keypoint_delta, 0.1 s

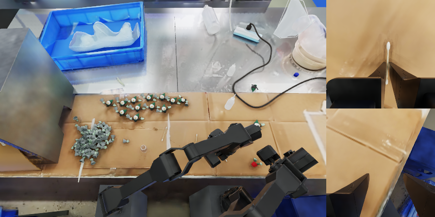R 458 762 145, 50 83 26, 47 -1 -88, 54. L 255 818 219, 3 100 1, 84 -4 53, 4. Camera 833, -1 87 48, 100 1 0

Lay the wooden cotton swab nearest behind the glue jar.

R500500500502500496498500504 L499502499498500499506500504
